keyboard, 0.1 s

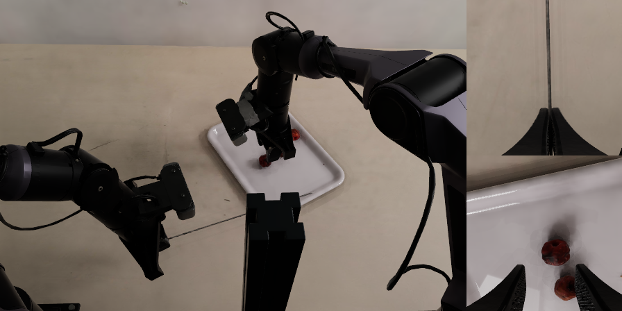R 67 623 517, 1 100 -2, -34 2 94, 37. L -116 620 316, 28 95 11, 36 0 -93, 1. Camera 687, 0 78 62, 100 0 0

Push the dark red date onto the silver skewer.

R> d1 x1 L> x1
